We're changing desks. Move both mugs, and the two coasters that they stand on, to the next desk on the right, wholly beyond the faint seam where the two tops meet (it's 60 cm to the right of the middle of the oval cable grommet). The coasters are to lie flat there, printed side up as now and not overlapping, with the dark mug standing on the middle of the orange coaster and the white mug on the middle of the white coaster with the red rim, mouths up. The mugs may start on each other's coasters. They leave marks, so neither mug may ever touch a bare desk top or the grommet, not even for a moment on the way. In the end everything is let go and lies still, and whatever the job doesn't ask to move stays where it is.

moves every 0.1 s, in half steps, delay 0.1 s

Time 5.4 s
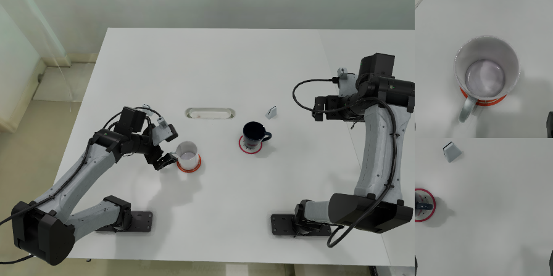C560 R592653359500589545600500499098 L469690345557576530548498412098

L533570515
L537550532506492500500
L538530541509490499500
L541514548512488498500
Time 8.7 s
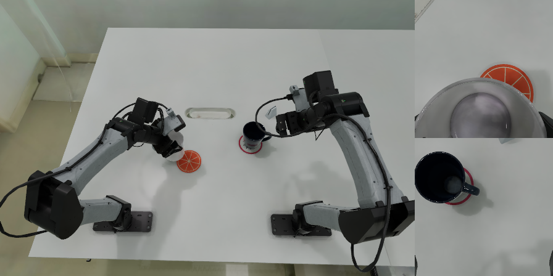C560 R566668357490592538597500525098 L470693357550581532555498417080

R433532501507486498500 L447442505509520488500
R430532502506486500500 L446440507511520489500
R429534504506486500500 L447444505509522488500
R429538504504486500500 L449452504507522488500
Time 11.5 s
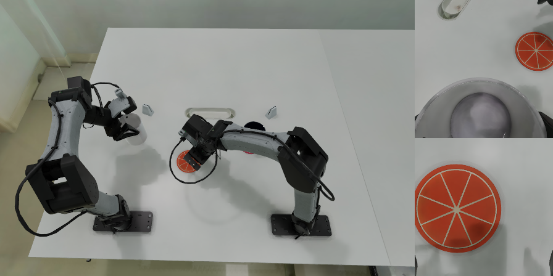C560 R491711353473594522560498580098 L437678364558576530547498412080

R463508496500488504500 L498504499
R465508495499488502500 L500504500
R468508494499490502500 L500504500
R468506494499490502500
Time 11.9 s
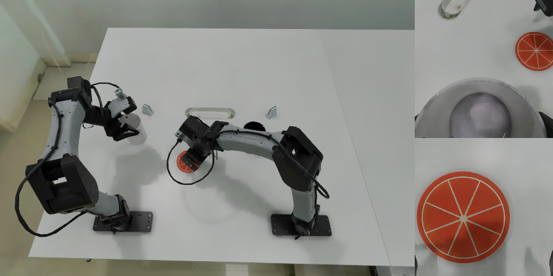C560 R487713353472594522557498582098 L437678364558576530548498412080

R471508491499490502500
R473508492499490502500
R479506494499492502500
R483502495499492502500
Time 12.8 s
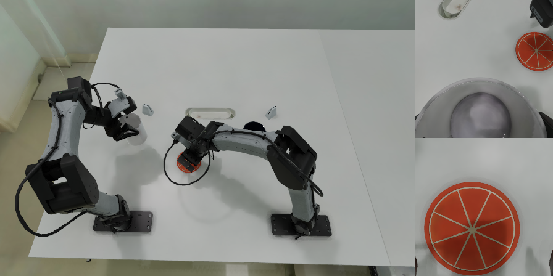C560 R484714353471594520555499584098 L437678364558576530548498412080

R493502495
R496500499
hold
hold
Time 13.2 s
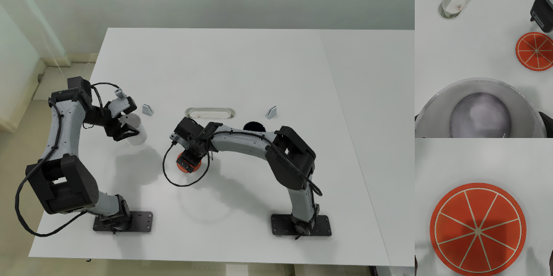C560 R483714352471594519553499585098 L437678364558576530548498412080

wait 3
R484510509
R466522516
R451532526
R447536524
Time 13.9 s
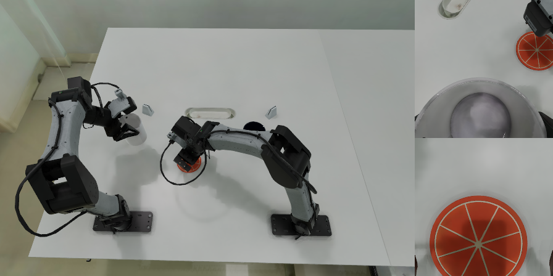C560 R479716354470593520553499585098 L437678364558576530548498412080

R458532518
R467528513
R485522505
R496520500
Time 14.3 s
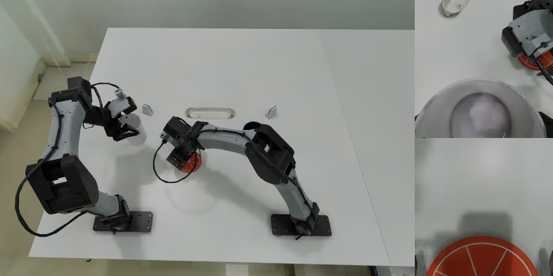C560 R472722357470593519552499585098 L437678364558576530548498412080

R503518497
R506520496
R515524489
R523526485
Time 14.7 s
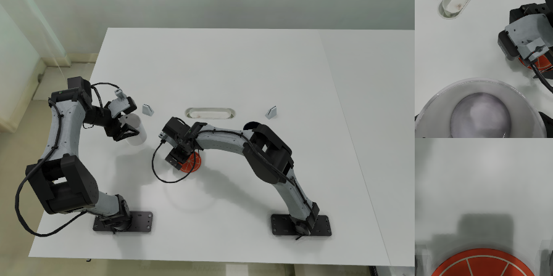C560 R471723358469593520552499585098 L437678364558576530548498412080

R526520482
R524508484
R530508479
R535508477498502495500
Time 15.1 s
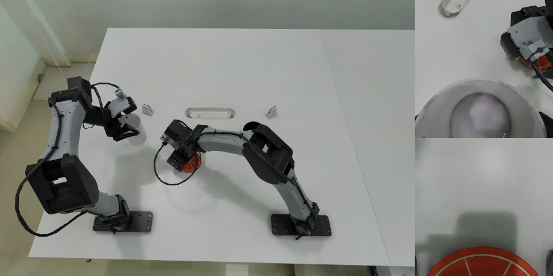C560 R472725358468592521552499585098 L437678364558576530548498412080

R541510473497502492500
R546510471495502491500
R547510469495502491500
R547510469494502489500
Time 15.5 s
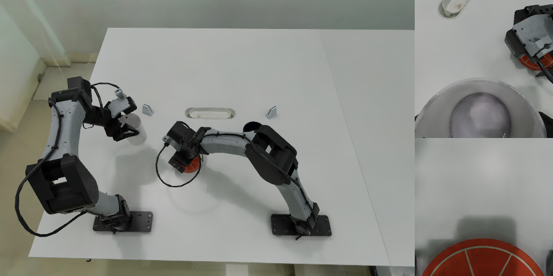C560 R474725357466591522552499585098 L437678364558576530548498412080

R541510473494502489500
R537510478494504489500
R535510477494504489500
R535510477494502489500
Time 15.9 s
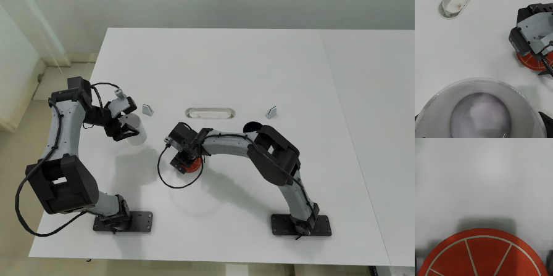C560 R475725356466591522552499585098 L437678364558576530548498412080

R534510479494502489495
R534510479494502489495
R531510482496502490494
R522508487495502491494
R517508490496502494495
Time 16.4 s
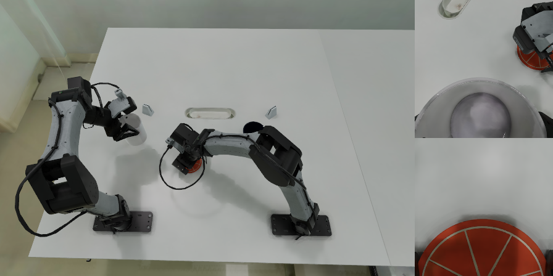C560 R477725354467592521552499585093 L437678364558576530548498412080

R511508494497502497495
R510494496497502497507
R508482497
R505468498
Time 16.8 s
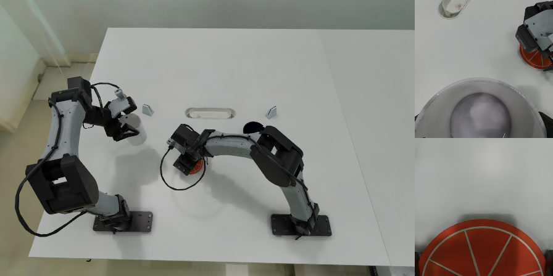C560 R478725353469593520553499585093 L437678364558576530548498412080

R499456502
R491442505
R482428512505500509500
R472430517508500512500
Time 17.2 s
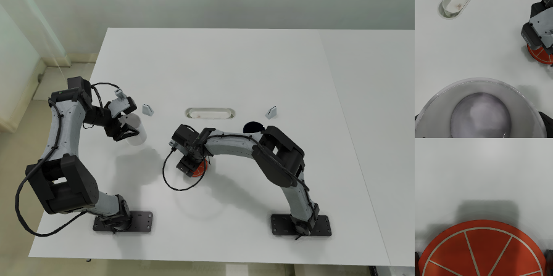C560 R483725350477596516553499585093 L437678364558576530548498412080

R461434523510498517500
R457440526512498520500
R459448527513500520500
R457448526513500522500
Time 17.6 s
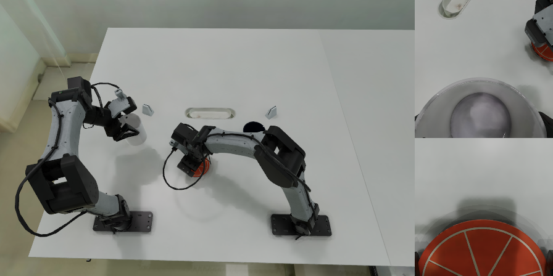C560 R485723349479597514553499585093 L437678364558576530548498412080

R457448528513498522500
R457450528513498522500
R464462525510500517500
R479480515506500511500
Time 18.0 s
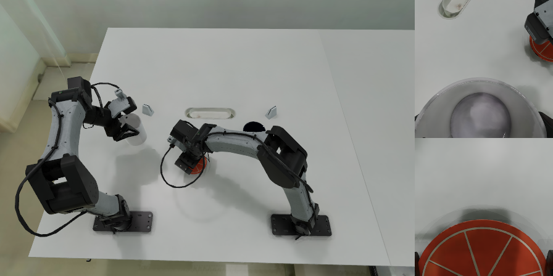C560 R481718352473595518553499585093 L437678364558576530548498412080

R493498508
R501506503
R504508500
R504508500
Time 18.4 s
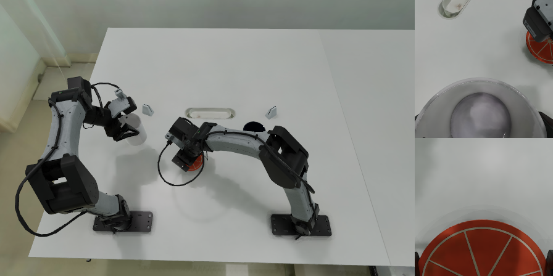C560 R478715353469593520553499585093 L437678364558576530548498412080

R505508498
R505508498
R505508498
R505508498
R504508495
R504508495
R504508495
R503506497
R503504499
hold
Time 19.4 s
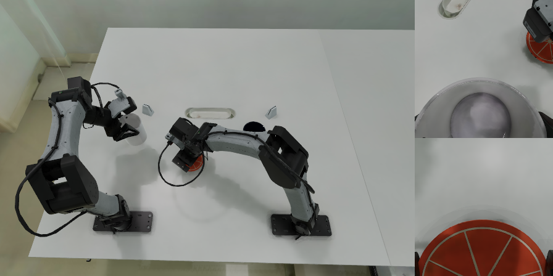C560 R479716353470593520553499585093 L437678364558576530548498412080

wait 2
R526500493501506498500
R549498489501512498500
R574492486500518500500
R576472492504524506500
R573462501507528509500
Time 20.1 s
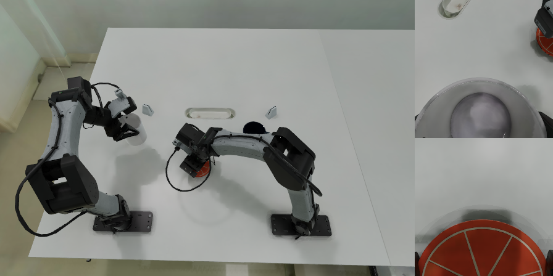C560 R488719348475595517555500584093 L437678364558576530548498412080

R574464503510530508500
R577472502509530506500
R579478501507530505500
R581480502507530503500
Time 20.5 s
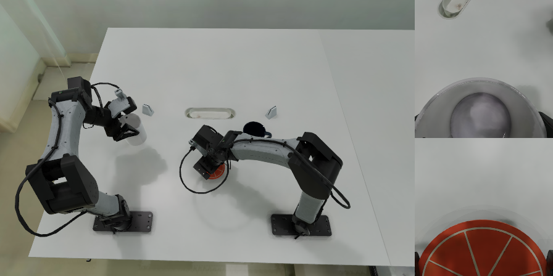C560 R501716345475595521564500577093 L437678364558576530548498412080

R583478503507530503500
R581480502507530503500
R585480503507530503500
R587484502506530502500
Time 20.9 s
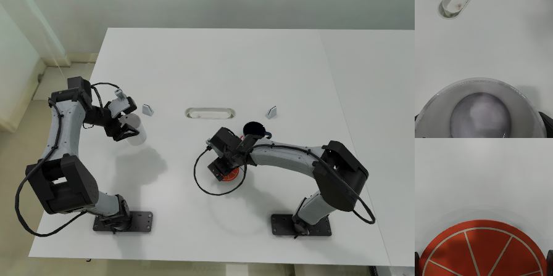C560 R515714343477594524573500569093 L437678364558576530548498412080

R590486501504530500500
R592488502505530498500
R596492501503530497500
R596494501501528496500
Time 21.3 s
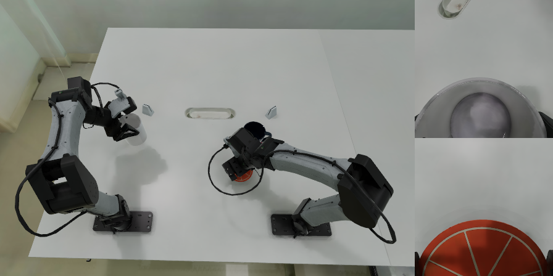C560 R528712343478593529581501559093 L437678364558576530548498412080

R598496502501528496500
R596496501500526496500
R595498499500524496500
R594498501498522495500
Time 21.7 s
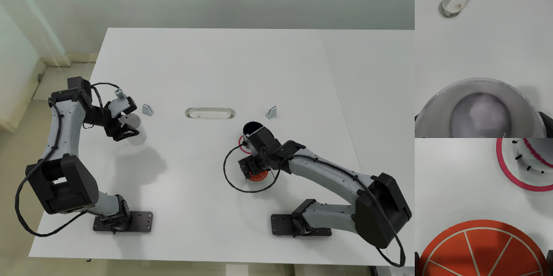C560 R543711344483593533589501545093 L437678364558576530548498412080

R592500500498520495500
R590500501498518495500
R587502502497516497500
R587502504497514497500
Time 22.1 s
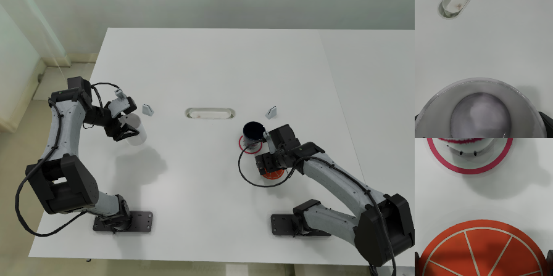C560 R559710346489593536595499531093 L437678364558576530548498412080

R584502505496514499500
R581502506496512499500
R581502506496512499500
R578502509498510499500
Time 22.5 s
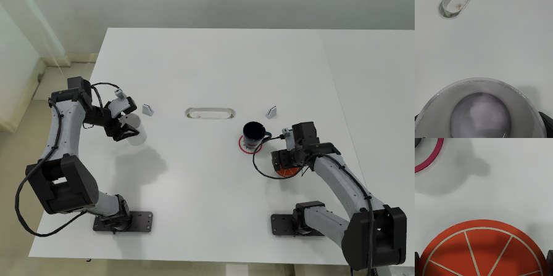C560 R574710348494593537598499518093 L437678364558576530548498412080

R577502511497510501500
R576500515497510501500
R575494523502510501500
R577486533504512500500
